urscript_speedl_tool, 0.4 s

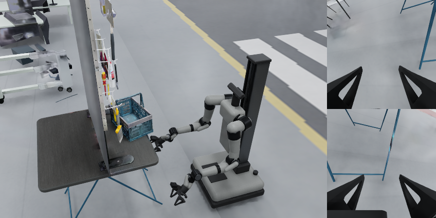R -105 1660 1845, -77 63 -10, -31 -23 92, 89. L 72 1679 1314, -67 66 -36, -28 23 93, 90. Base. Camera 1311, 0 56 83, 100 0 0

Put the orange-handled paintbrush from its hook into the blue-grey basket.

speedl(in_tool([0.052, 0.016, -0.044, 0.00, 0.00, 0.00]), a=5) # right
rq_move(2) # right
speedl(in_tool([0.050, -0.016, -0.046, 0.00, 0.00, 0.00]), a=5) # left
rq_move(2) # left
set_base([0.000, 0.000, 0.000])
